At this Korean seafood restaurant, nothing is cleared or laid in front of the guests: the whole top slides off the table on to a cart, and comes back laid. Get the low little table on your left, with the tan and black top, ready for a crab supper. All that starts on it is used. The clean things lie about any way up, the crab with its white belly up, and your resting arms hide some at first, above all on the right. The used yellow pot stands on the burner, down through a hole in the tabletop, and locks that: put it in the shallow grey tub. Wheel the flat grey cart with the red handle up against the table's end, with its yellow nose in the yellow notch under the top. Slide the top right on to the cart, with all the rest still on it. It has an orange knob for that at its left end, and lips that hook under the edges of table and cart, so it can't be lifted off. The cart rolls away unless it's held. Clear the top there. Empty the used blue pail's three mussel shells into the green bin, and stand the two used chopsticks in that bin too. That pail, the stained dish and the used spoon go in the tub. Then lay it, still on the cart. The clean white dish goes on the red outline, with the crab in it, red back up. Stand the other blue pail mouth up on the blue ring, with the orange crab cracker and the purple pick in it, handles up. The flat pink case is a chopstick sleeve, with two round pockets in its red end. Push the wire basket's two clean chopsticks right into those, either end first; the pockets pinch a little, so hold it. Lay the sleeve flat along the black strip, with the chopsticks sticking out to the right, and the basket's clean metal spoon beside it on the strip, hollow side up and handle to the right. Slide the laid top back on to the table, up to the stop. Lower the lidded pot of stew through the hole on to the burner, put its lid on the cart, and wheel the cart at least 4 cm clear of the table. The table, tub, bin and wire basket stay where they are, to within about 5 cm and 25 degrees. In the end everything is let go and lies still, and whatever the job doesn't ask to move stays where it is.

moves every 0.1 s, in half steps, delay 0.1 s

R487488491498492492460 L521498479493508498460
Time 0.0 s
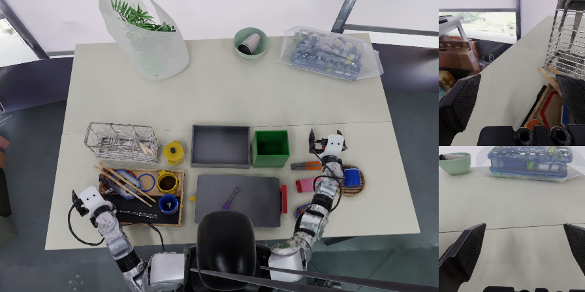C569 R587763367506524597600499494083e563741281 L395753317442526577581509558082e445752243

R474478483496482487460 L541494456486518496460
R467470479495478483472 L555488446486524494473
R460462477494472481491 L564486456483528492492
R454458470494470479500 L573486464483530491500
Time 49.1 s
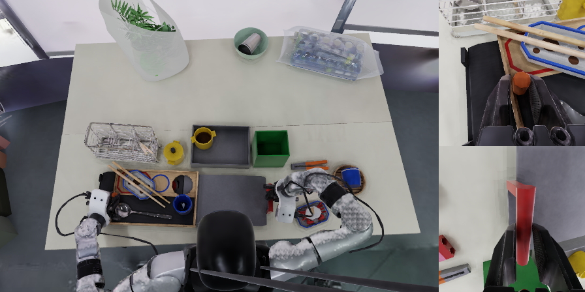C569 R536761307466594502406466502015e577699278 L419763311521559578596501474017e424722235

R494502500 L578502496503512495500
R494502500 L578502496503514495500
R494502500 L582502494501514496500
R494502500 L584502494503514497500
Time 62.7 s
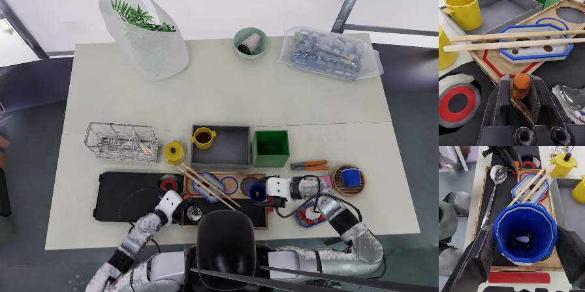C569 R524738311419557514505482598056e583706263 L474763309559550564573500432016e425730241

R520456582536518489490
R523466577540518486490
R521476571542518486490
R521478569542518486490
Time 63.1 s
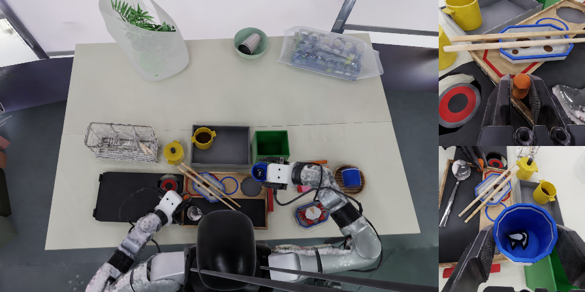C569 R527733323426558534512461591056e582707267 L474763309559550564573500432016e425730241

R519480565544516485490
R519482565545514484490
R521484563545516484490
R518480561546514486490
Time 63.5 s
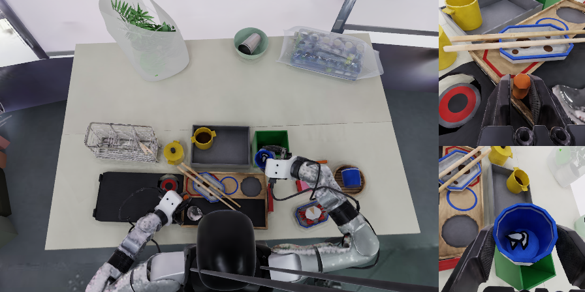C569 R530733334436554554515440579056e582709268 L474763309559550564573500432016e425730241

R520480559546514486490
R518478561547514484490
R520478559547514484490
R520480559547516484490
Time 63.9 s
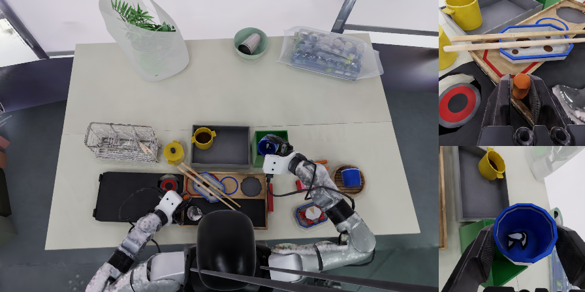C569 R532732343445544571515422560056e581713270 L474763309559550564573500432016e425730241

R521486550545516484490
R521490544547516484490
R521496527545514484490
R517502516542512486490
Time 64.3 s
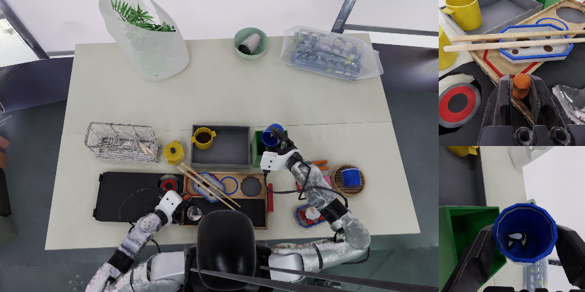C569 R536734350457531585512409539056e581717271 L474763309559550564573500432016e425730241

R511496509534508488490
R504492507529506491490
R506492505525504493490
R505494503523504493490
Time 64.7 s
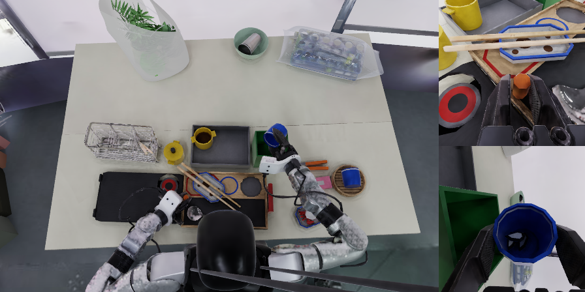C569 R538738351463521591508404525056e580721270 L474763309559550564573500432016e425730241

R505492503523504493490
R506494505523504493490
R503490503519502494490
R503492503520498469490
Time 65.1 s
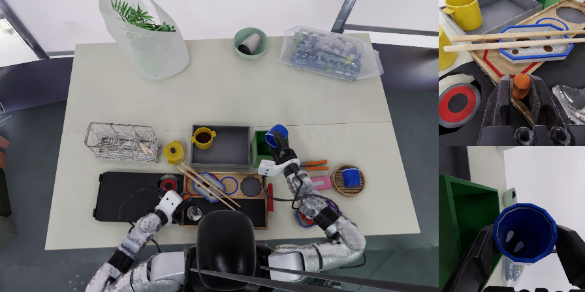C569 R539738351465511593505401514056e580723270 L474763309559550564573500432016e425730241

R503494503523496445490
R502494501528494427490
R502496501530494424490
R502496501529494422490
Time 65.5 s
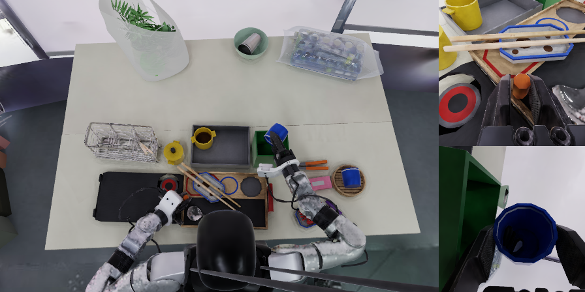C569 R538738351465511593469405499056e580721271 L474763309559550564573500432016e425730241

R502496501529492422490
R505494503529494422490
R503490503531492422490
R501486504534492423490
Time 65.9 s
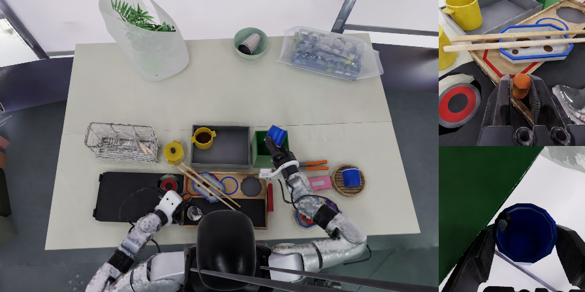C569 R539740350466513593430430484056e580719272 L474763309559550564573500432016e425730241

R502484506534492423490
R499486504534492423490
R501486504533492421490
R501486504522494448490
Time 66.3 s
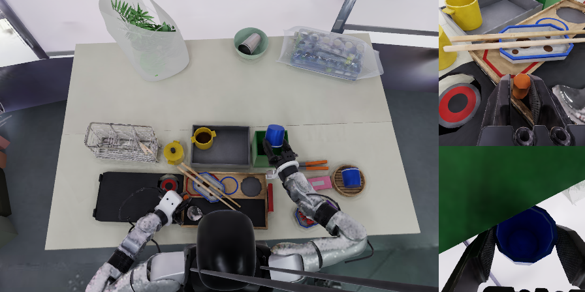C569 R539740350466512593409472471056e580717273 L474763309559550564573500432016e425730241

R504486505513498473490
R504486505506500492490
R504484507505500496490
R502484508
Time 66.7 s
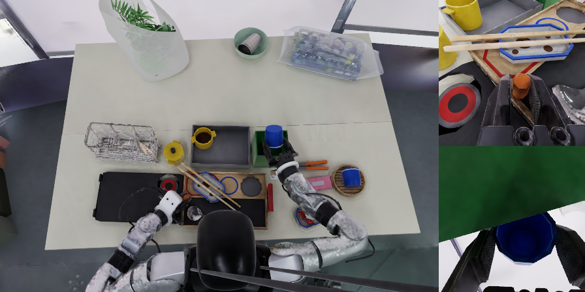C569 R539740350466513593407482469056e580717273 L474763309559550564573500432016e425730241

R502484506
R502486506
R501488504
R501492502
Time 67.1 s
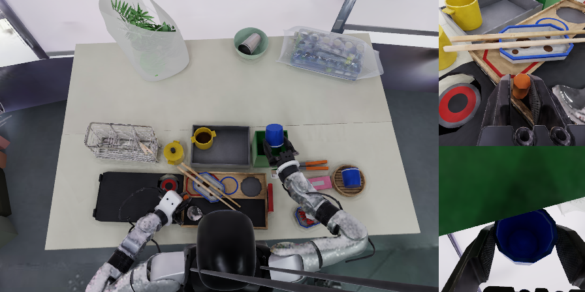C569 R539739351466512593407484468056e580716273 L474763309559550564573500432016e425730241

hold
hold
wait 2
R500500500488504537490
R500500500475508572490
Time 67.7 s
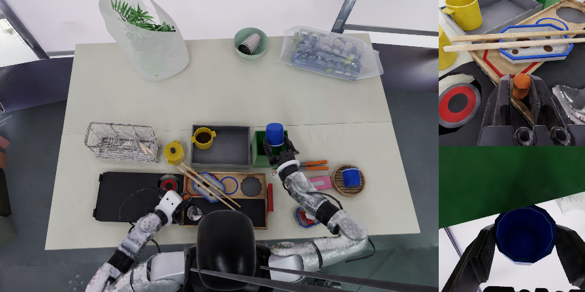C569 R539738351466511593407480468056e580717273 L474763309559550564573500432016e425730241

R502500501464512598490
R501498502464510603490
R501496502462510605490
R501498502462512605490
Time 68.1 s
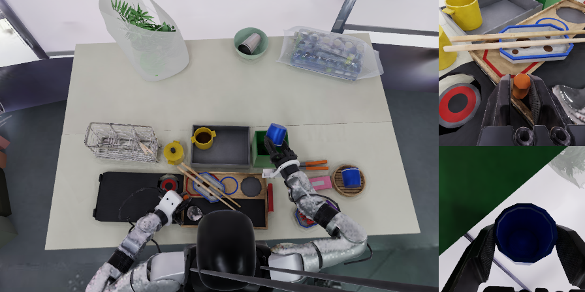C569 R539738351466511593434426485056e580720271 L474763309559550564573500432016e425730241

R498498501462510605490
R496498499462508605490
R496496499464508605490
R493496498464508605490
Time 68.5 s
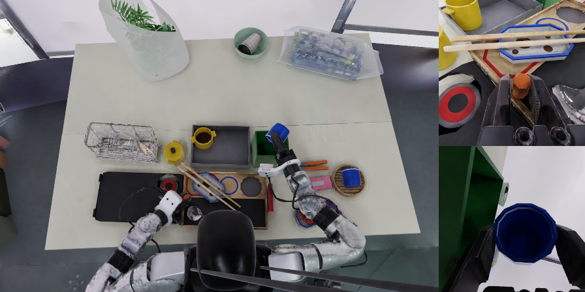C569 R539738351466511594490401508056e580723270 L474763309559550564573500432016e425730241

R500458500471516579490
R504418501477524555490
R498402501481526541490
R493410498482524539490
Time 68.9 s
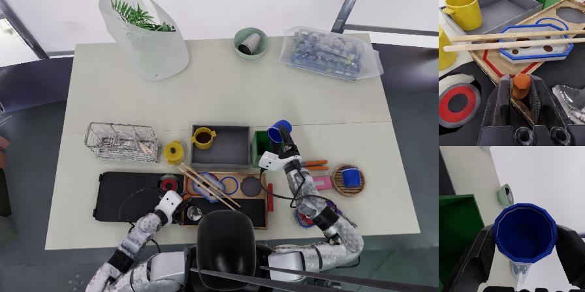C569 R540725352475511596531407519056e578725272 L474763309559550564573500432016e425730241

R486442502482524539490
R481464506482524537490
R474488510479524535490
R470504513479526533490
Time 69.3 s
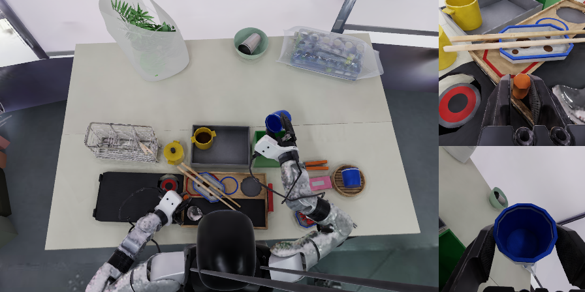C569 R536713354485513598556419519056e571725285 L474763309559550564573500432016e425730241

R465516517478526532490
R466518518481526528490
R461518518481524528490
R445520512479516533490
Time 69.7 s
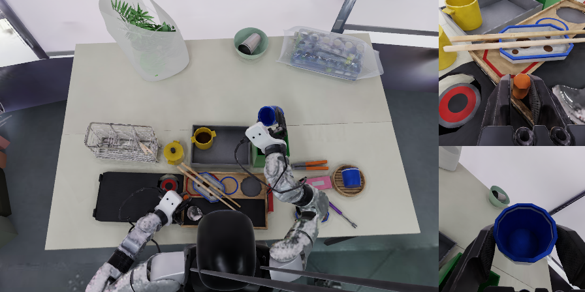C569 R531712358500518598573433512056e558724296 L474763309559550564573500432016e425730241

R440522516479516535490
R449518517483520534490
R453520518485520534490
R455520518487522535490e459494510
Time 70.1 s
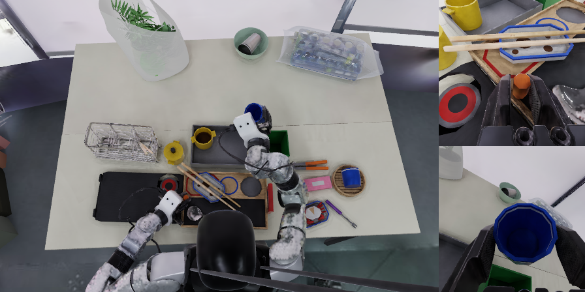C569 R522716361507529595587452509056e547723302 L474763309559550564573500432016e425730241

R457528517489522534490e471496507
R453540516487520535490
R453560510487518533490
R467572510490520530490
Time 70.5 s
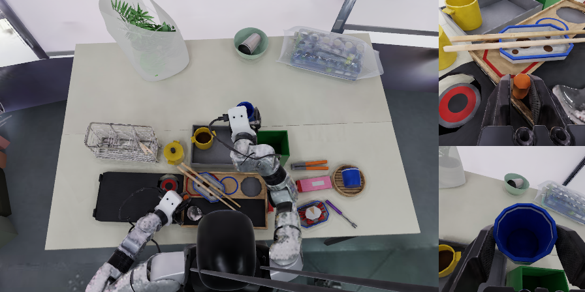C569 R515722364512539591596473498056e541725302 L474763309559550564573500432016e425730241

R476560505496514520490
R480556502499508517490
R481562499500506515490
R480572497498506515490
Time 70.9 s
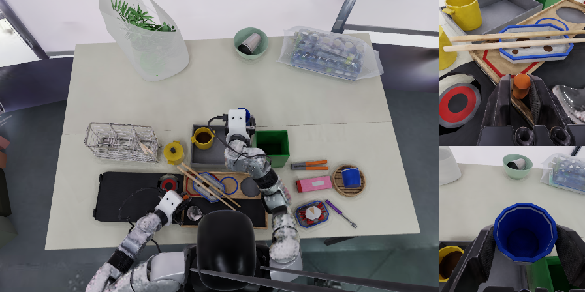C569 R515736365517546587598485489056e538731299 L474763309559550564573500432016e425730241

R479544498501502510490
R477544499501502510490
R477558499502502512490
R479574498500502513490
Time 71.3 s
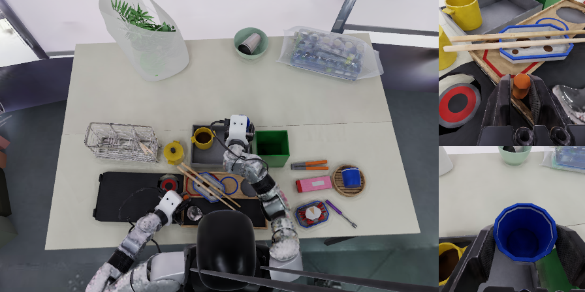C569 R515748364519550584598492483056e538737296 L474763309559550564573500432016e425730241

R479546498503500510490
R475536499504498507490e485520484
R475536499504496505490
R479536498503496503490
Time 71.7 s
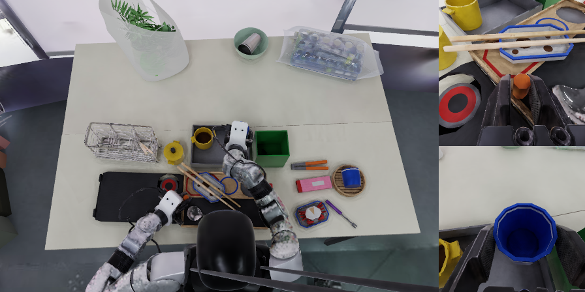C569 R515759364518553583598496481056e537741292 L474763309559550564573500432016e425730241

R484520501505496503490
R475516499505492503490
R472516498504492501490
R472514498504492501490
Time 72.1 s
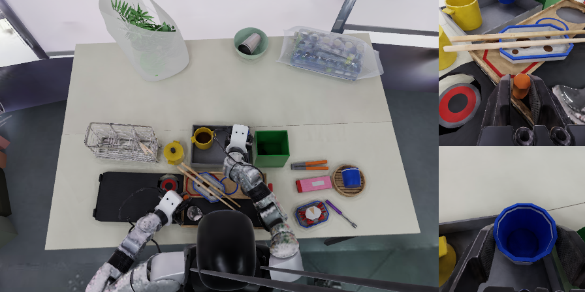C569 R516764364520553583598497479056e537743291 L474763309559550564573500432016e425730241

R472510498504492501490
R472508498504492501490
R472508498504492501490
R472510498504492501490
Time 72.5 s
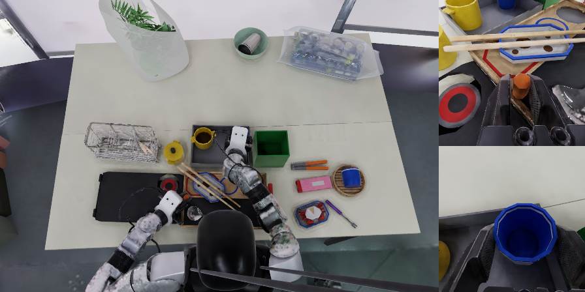C569 R516767365520552583598497478056e536744290 L474763309559550564573500432016e425730241

R474508495502492501490
R473506493502492499514
R474506491500492500511
R475504493500492500509
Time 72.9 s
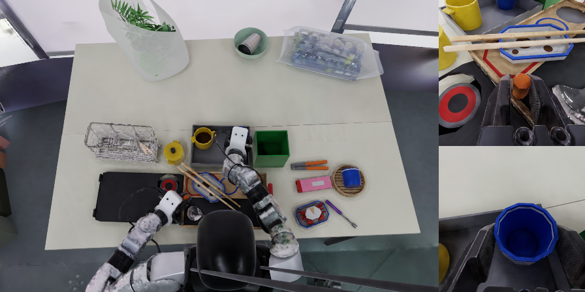C569 R516768365520552583597497478066e536744290 L474763309559550564573500432016e425730241

R474496495502492501500
R472496496502492501500
R474496495502492501500
R482498497502494501500
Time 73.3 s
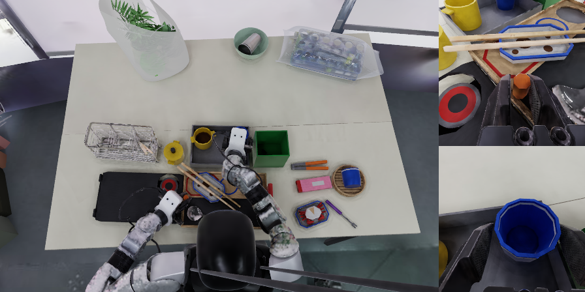C569 R515768364519551584598497480066e536744289 L474763309559550564573500432016e425730241

R489498499
hold
hold
hold
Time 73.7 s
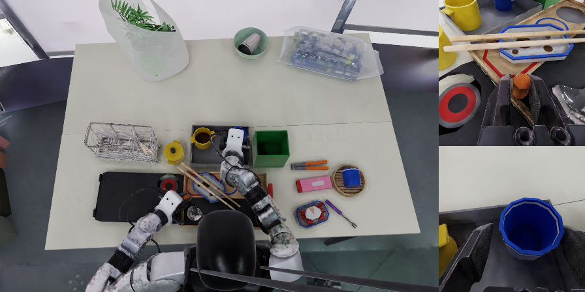C569 R513767364517551584598498482066e536745289 L474763309559550564573500432016e425730241

R497488482
R491474463
R484460440
R481452428
R494446437502482499474
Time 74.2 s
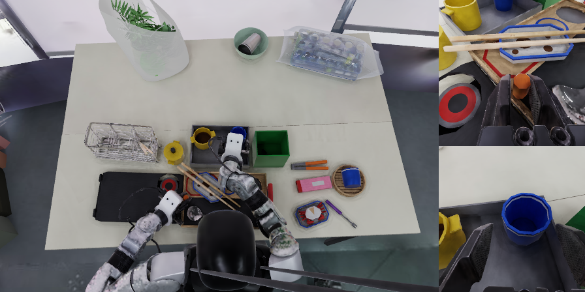C569 R511762356518550584598497480066e538747286 L474763309559550564573500432016e425730241

R505440453504464501474
R515440460504456501486
R511440461502454501500
R509444460501452504500
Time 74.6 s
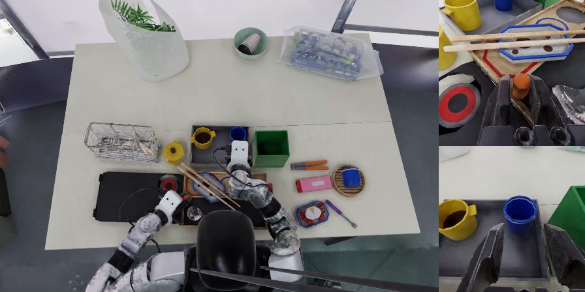C569 R514751348499547588600497503041e547747284 L474763309559550564573500432016e425730241

R513444459501452504500
R515446458501454502500
R514448456501454502500
R510456455499454502500
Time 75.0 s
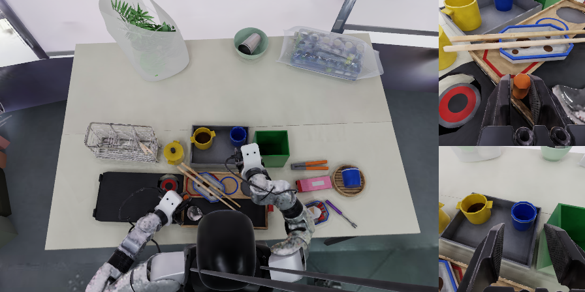C569 R516742341475546585595496531041e558742284 L474763309559550564573500432016e425730241

R505460455497454503500
R498476451493456498500
R493486448491456497500
R477508442487460491500e538458489
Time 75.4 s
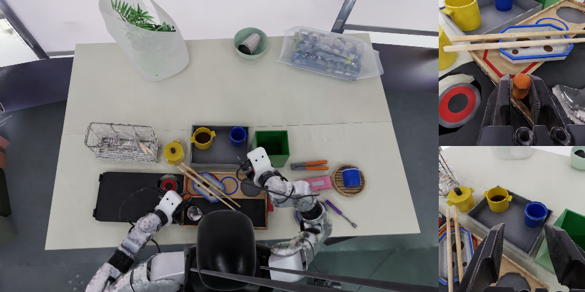C569 R515737333452549573582496556041e567735282 L474763309559550564573500432016e425730241

R468526441484464488500e532460495
R470526457486476494500
R466534462484482494500
R465542467485486490500
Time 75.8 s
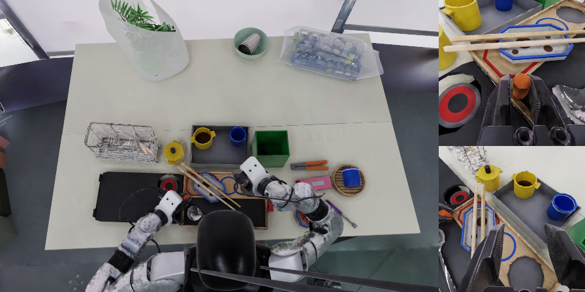C569 R510741324443557560570496571041e570730283 L474763309559550564573500432016e425730241

R461548461484486488500e493486519
R475538472487490491500e501482510
R481532478489494493500
R481528485489496493500
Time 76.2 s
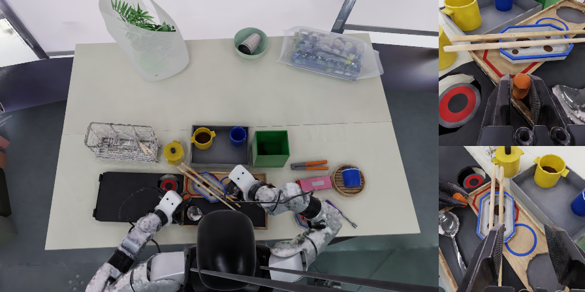C569 R503748317442565549563497578041e569729285 L474763309559550564573500432016e425730241

R482526489491496492500
R488524489492498494500
R491520490493498496500e498490507
R494514495493500496500e502484508
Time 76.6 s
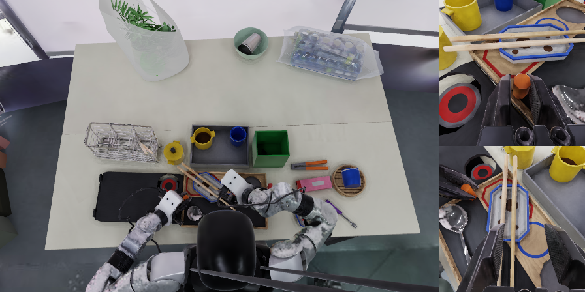C569 R500752314443569545559497581041e567729288 L474763309559550564573500432016e425730241

R495512497495500497500
R495512497495500497500
R496510499
R496510501497502497500
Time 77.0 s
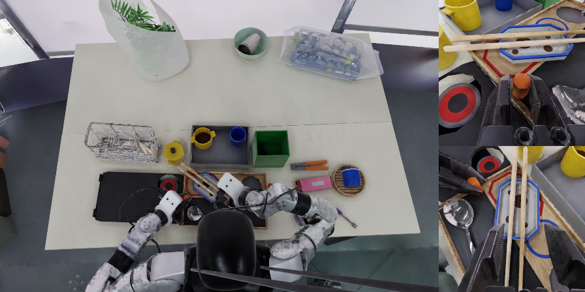C569 R498754312443571541556498583041e566728289 L474763309559550564573500432016e425730241

R499506504e501488504
R502502508e505486503
R505500509
R502500508
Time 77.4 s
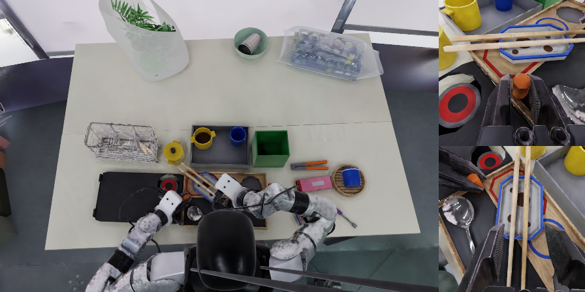C569 R497755311444572540556498583041e566727290 L474763309559550564573500432016e425730241

R505498509
R505496511
R505498509
R502498508
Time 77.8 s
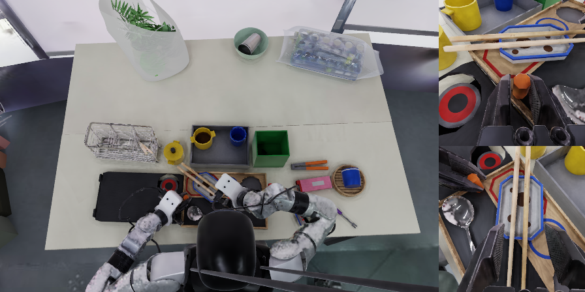C569 R498755312444572541557498582041e566727290 L474763309559550564573500432016e425730241

R501498504
hold
hold
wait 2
R487514512500500500472
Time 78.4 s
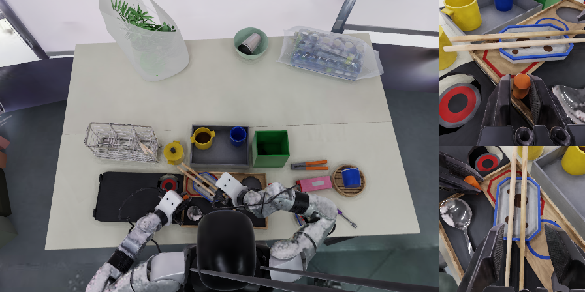C569 R498755313444572541558498582041e565728290 L474763309559550564573500432016e425730241

R475526522499502502472
R478526519500502500485
R486528515
R485526513
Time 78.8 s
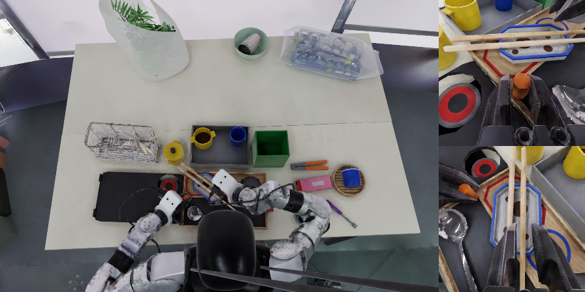C569 R494758316444571542559499581014e562730291 L474763309559550564573500432016e425730241

R483524513
R490520509
R491518505
R491516505
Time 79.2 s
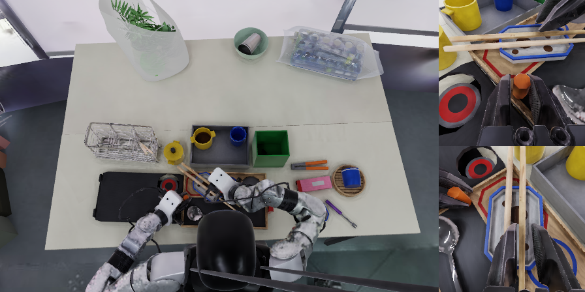C569 R492761318444571542559499580014e560732292 L474763309559550564573500432016e425730241

R488516503
R488514503
R488514503
R492510502
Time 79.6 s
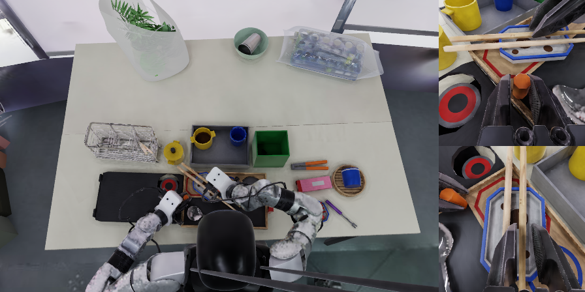C569 R490764319444572542559499581014e558733292 L474763309559550564573500432016e425730241

R496506499500500500487
R497504497498498501487
R497502497500498500494
R497502497500498500494
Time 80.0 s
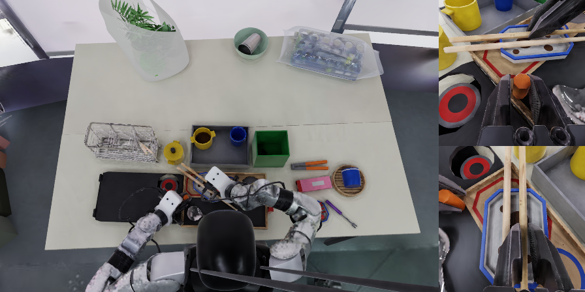C569 R490764320444572542559500580007e558734292 L474763309559550564573500432016e425730241

R499502496500498500494
hold
hold
hold
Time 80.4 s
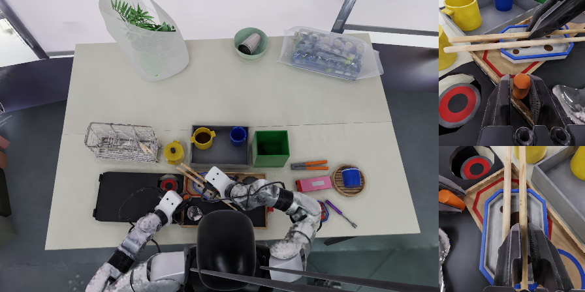C569 R490764320444571542559499581007e558733292 L474763309559550564573500432016e425730241

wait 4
R501476502502500499494
R502450501504498499494
R512432511520494503494
R520428519533490507494
